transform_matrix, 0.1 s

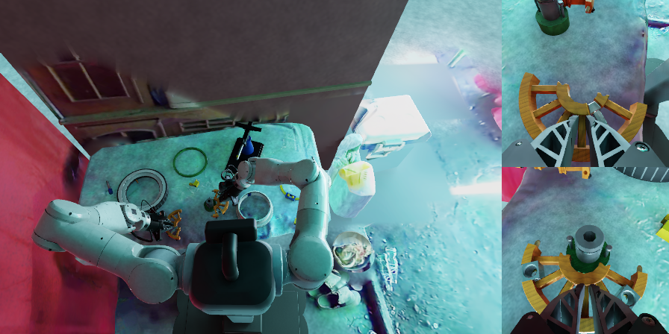R 400 64 45, -14 58 -80, 97 23 0, 8. L 283 288 57, 14 -48 -86, -96 -26 0, 8. Camera -169 -33 1320, 50 -3 -86, -5 -100 0
right matrix: -0.190 0.972 -0.137 0.400 0.781 0.234 0.580 0.064 0.596 0.003 -0.803 0.045; gripper: 0.008
left matrix: 0.227 -0.964 0.135 0.283 -0.835 -0.264 -0.483 0.288 0.502 -0.003 -0.865 0.057; gripper: 0.008

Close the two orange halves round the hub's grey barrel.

right gripper: 0.000
left matrix: 0.226 -0.965 0.136 0.312 -0.848 -0.263 -0.461 0.279 0.480 -0.011 -0.877 0.060; gripper: 0.000
